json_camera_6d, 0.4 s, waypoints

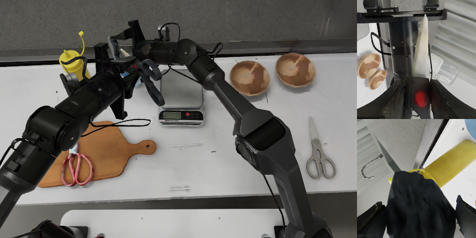R -163 -183 785, -86 -14 49, 15 85 50, 74. L -97 -109 612, 44 -56 70, -12 -81 -58, 27. Camera 863, -1 -39 -92
{"right": {"position": [-0.163, -0.183, 0.785], "rotation": [0.489, -0.504, 0.712, 0.148, 0.852, 0.502], "gripper": 0.074}, "left": {"position": [-0.097, -0.109, 0.612], "rotation": [-0.888, -0.172, 0.427, -0.122, -0.807, -0.577], "gripper": 0.027}}

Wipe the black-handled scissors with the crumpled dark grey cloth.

{"right": {"position": [-0.161, -0.194, 0.754], "rotation": [0.480, -0.540, 0.691, 0.120, 0.821, 0.557], "gripper": 0.033}, "left": {"position": [-0.098, -0.109, 0.613], "rotation": [-0.886, -0.171, 0.432, -0.126, -0.807, -0.577], "gripper": 0.000}}
